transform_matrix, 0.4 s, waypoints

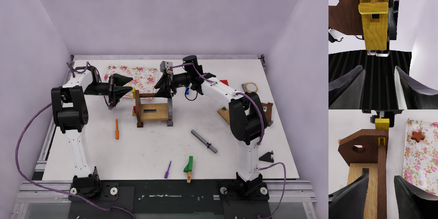R 395 52 172, -3 96 -26, 100 4 0, 37. L 394 166 213, 4 -99 -11, 100 4 -3, 47. Camera -189 24 952, 53 -1 -85, 0 -100 0
right matrix: -0.012 0.999 -0.033 0.395 0.263 0.036 0.964 0.052 0.965 0.003 -0.263 0.172; gripper: 0.037
left matrix: -0.030 0.999 0.037 0.394 0.110 0.040 -0.993 0.166 -0.993 -0.025 -0.111 0.213; gripper: 0.047

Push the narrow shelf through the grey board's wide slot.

right matrix: 0.078 0.979 0.187 0.396 0.309 -0.202 0.929 -0.109 0.948 -0.014 -0.319 0.186; gripper: 0.086
left matrix: -0.031 0.999 0.037 0.394 0.110 0.040 -0.993 0.166 -0.993 -0.026 -0.111 0.212
